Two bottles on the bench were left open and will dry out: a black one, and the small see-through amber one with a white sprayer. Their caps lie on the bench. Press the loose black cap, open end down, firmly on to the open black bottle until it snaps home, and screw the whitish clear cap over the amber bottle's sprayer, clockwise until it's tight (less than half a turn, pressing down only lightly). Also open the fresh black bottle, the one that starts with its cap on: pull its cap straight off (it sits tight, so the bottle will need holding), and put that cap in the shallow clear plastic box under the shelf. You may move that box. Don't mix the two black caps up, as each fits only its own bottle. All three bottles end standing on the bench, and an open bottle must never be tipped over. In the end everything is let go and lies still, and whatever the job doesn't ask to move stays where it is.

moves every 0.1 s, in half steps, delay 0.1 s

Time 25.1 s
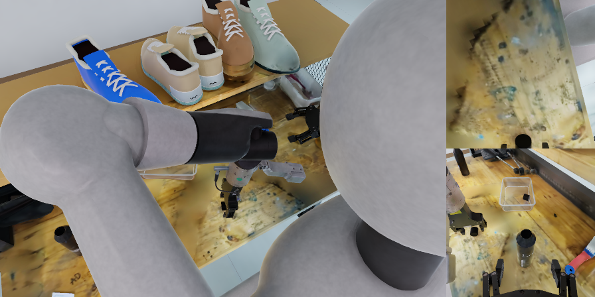C554 R544641370413549505506500600068e667606322 L502673332481598496515499401055e465563300

L497480505e512476490
Le508490498
L496498503
hold
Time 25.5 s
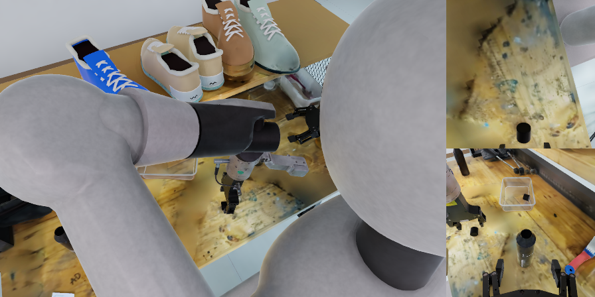C554 R544641370413549505506500600068e667606322 L502670333481598497515500401056e464559297

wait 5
L501520503502502488500e473518495
L505558503504506466500e425556483
L505572491502504462500e415570477
L502544483498498478500e453544486
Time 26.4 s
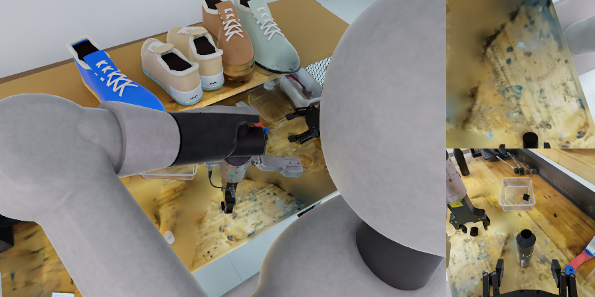C554 R544641370413549505506500600068e667606322 L502679334498600501512501401056e457564295

L503512490498498495500
L504502497
L504502497
L504502497
